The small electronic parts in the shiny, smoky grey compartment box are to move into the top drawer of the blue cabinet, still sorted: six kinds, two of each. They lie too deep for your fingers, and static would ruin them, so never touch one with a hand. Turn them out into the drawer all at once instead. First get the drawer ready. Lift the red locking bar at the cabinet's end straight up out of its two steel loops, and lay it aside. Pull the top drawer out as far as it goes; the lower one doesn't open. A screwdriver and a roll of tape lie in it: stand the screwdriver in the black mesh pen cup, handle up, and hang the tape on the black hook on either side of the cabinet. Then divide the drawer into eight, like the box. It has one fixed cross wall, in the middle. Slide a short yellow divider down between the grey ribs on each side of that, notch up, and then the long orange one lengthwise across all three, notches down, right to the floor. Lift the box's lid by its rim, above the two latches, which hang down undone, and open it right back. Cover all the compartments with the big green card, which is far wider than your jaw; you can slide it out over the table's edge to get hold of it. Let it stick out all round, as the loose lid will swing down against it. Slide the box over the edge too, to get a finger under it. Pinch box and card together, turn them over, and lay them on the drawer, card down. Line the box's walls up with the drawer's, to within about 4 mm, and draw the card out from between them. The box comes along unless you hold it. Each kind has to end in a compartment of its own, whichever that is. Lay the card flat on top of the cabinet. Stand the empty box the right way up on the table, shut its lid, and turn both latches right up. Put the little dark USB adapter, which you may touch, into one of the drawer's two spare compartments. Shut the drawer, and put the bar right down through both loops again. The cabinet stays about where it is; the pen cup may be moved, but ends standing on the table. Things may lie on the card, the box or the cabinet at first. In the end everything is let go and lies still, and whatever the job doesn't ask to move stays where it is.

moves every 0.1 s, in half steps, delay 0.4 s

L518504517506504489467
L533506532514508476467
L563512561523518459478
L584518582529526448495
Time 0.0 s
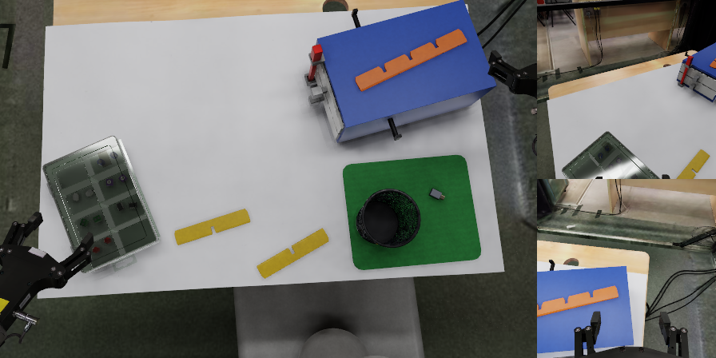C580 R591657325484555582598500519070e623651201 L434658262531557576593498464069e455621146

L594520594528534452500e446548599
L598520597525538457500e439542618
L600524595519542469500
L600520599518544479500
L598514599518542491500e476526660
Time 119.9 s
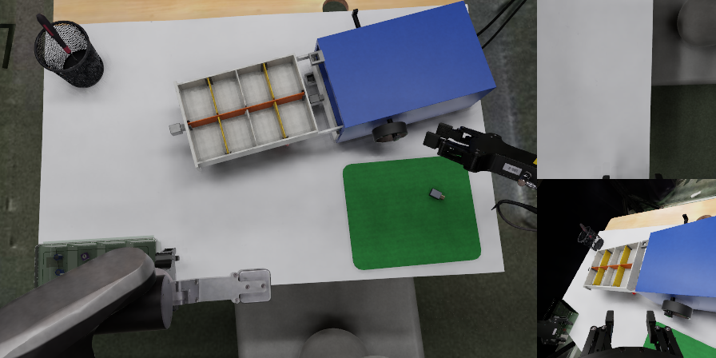C580 R559655294423542548562564545039e668596218 L467697245505599511510511401050e413584199

L535496445522448449500e502476500
L529500446519454456500e490502551
L531508436512462463500
L527506444509464467500
L526504450511466467500
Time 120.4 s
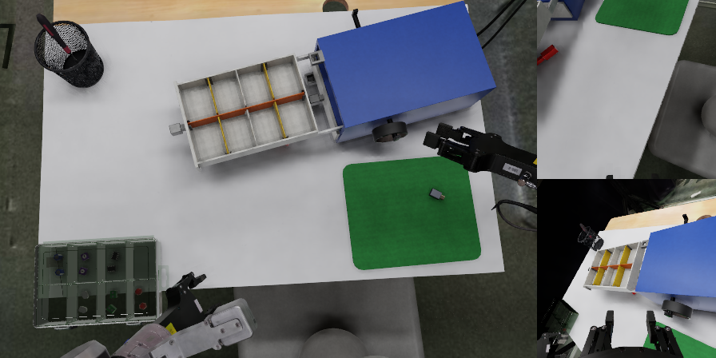C580 R559655294423542548562564545039e668596218 L479693238537580548558521421045e414580185

L522504451513466472500
L523506447508468473500e522608526
L514506452507472481500e521580485
L497508457506474489500
L488506462505480497500
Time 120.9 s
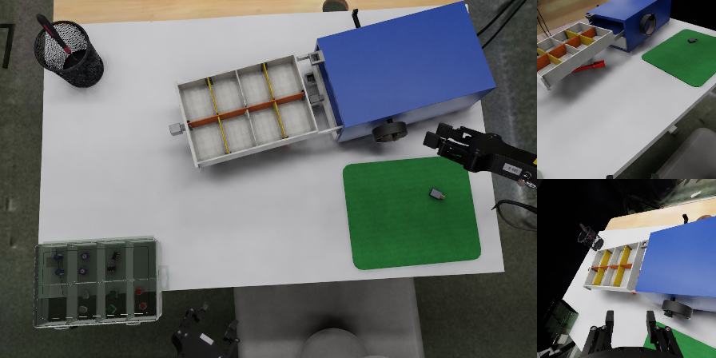C580 R559655294423542548562564545039e668596218 L483692229536560572585511448045e413591199

L479506468506482503500
L460508469506486513500
L445510467506490523500
L434512469509498534500
L428514468511504542500
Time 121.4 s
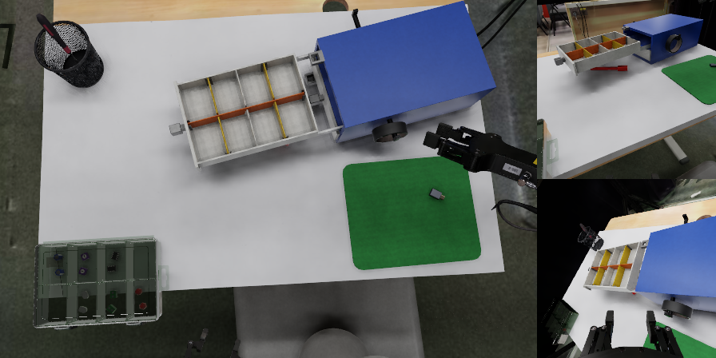C580 R559655294423542548562564545039e668596218 L483692221524549584595505470045e418609197

L426514470518510550500
L428514470522514552500
L432516469526518553500
L436514469530520551500
L446512473530514543500
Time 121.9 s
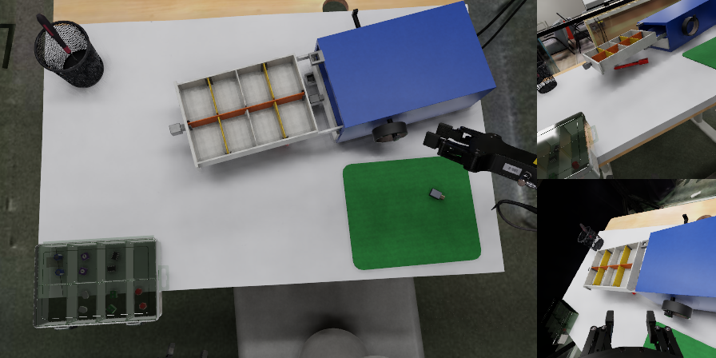C580 R559655294423542548562564545039e668596218 L469694216510542590590534474045e420606178

L455510479527510537500
L462506486523506532500
L461502492522500528500e621542426
L462498500518494527500e610540447
L457496505514486529500
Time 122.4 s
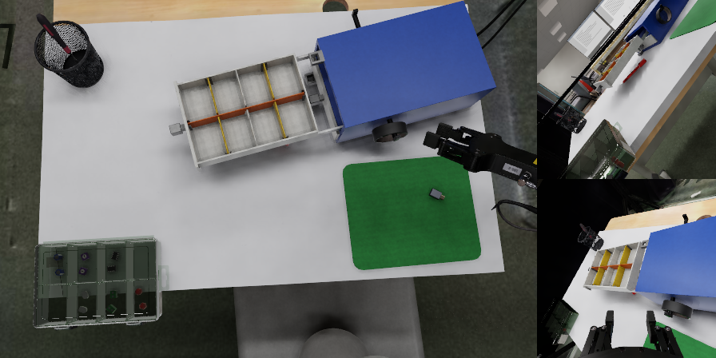C580 R559655294423542548562564545039e668596218 L455696210515517597559577477045e437608153

L450488522510482540500
L436482534506474552500
L443480538501476547500e550498482
L454482535498478540500e551500484
L463486529497482530500
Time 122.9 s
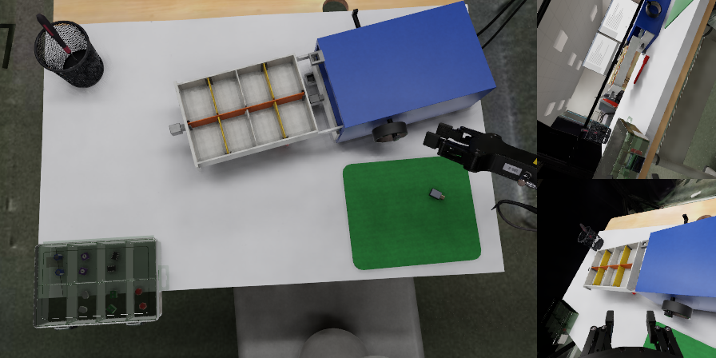C580 R559655294423542548562564545039e668596218 L445696211508507599534594491045e459615140

L474490522498488522500
L486494510500494510500
L497498504
hold
hold
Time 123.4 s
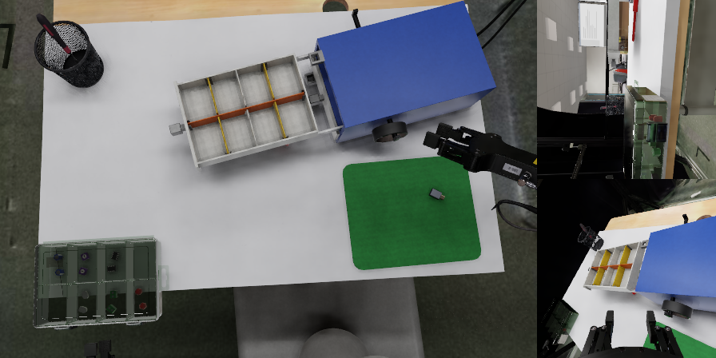C580 R559655294423542548562564545039e668596218 L435692219489508599503600493045e469616137

L498500510
L499502518
L498502524
L498502526
L498500524
L498500522
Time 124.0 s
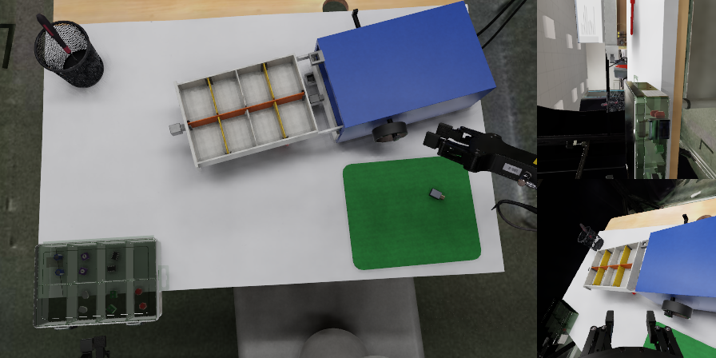C580 R559655294423542548562564545039e668596218 L434692221487507599501600493045e470616137

L500500514
L499498506
L500492502
L500486502
L500482502
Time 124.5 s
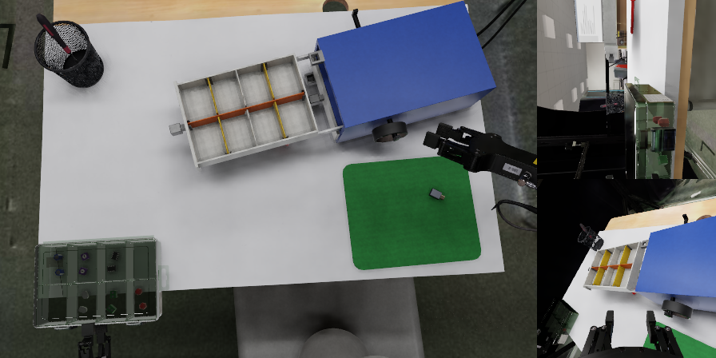C580 R559655294423542548562564545039e668596218 L433693227487507599501600493045e469618138

L499480504496500499500
L499478506492500499500
L499474508490502498500e511470482
L497466518486502500500e509460479
L496460526482502499500
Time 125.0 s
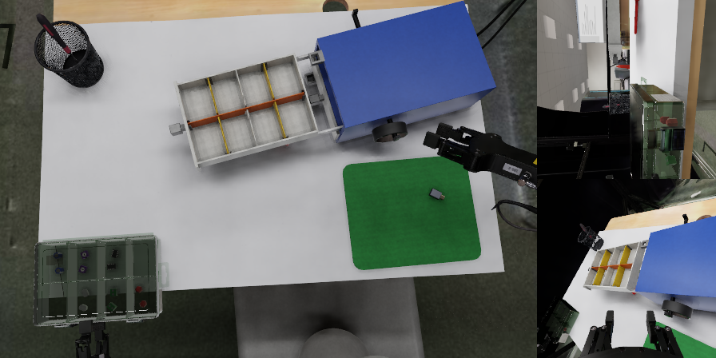C580 R559655294423542548562564545039e668596218 L433689228487508599501600492045e470615136

L498442536470504497500
L501426547460506496500
L503420559460508498500
L502428565458508499500e489460494
L502438575458508499500e474500508
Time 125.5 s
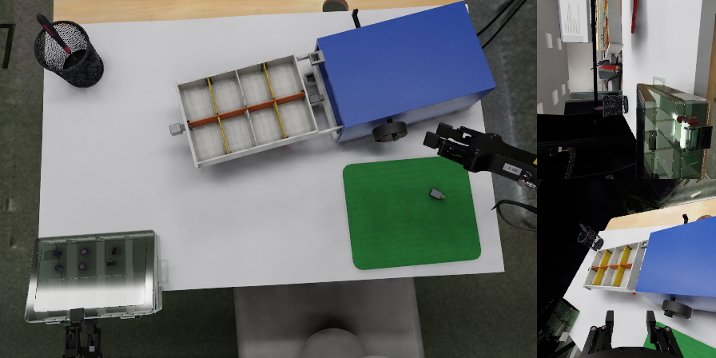C580 R559655294423542548562564545039e668596218 L432681234488527596504596474045e470605132

L498440587462508500500
L501452597464508500500
L500466601462506500500e365558586
L502478604470506499500e367558608
L497482607482506501500
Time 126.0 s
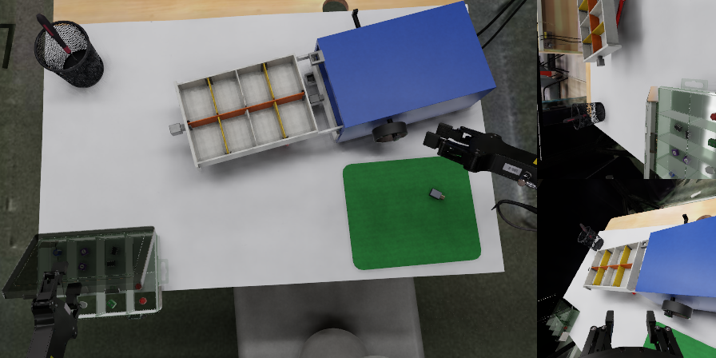C580 R559655294423542548562564545039e668596218 L431666250494564577507577437045e460595134

L497502585484504501500
L499508571488504500500
L499516555490502500500
L497518546492502501500
L500518536492502501500
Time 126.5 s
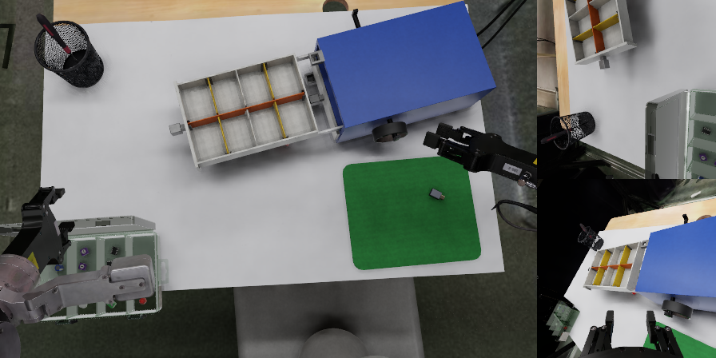C580 R559655294423542548562564545039e668596218 L430663271496581558506558419045e433602153

L497516532494500501500
L499510520
L499504506
hold
hold
